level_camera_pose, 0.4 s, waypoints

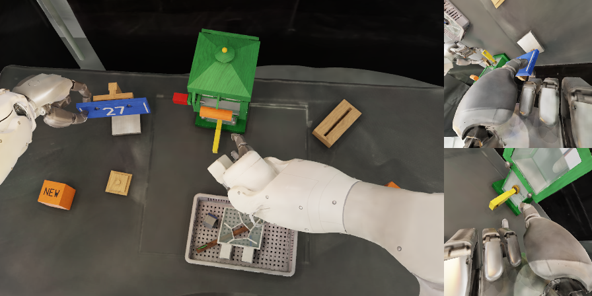R 26 884 284, -42 42 81, -1 -89 46, 44, tips -52 -67 200, -49 -121 200, -25 -77 96, -5 -80 91, 13 -87 82. L -298 823 353, 35 93 4, -11 0 99, 8, tips -40 86 191, -40 102 191, -25 77 98, -4 79 93, 14 85 83. Camera 950, 0 95 30, 100 0 0
R507721321458542581499411546044t500500500i500500500m500500500r500500500l500500500 L426706338535593504489500599008t500500500i500500500m500500500r500500500l500500500

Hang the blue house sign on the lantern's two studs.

R507721321458542581499411546046t500499500 L426706338535594504489500599000t500499500
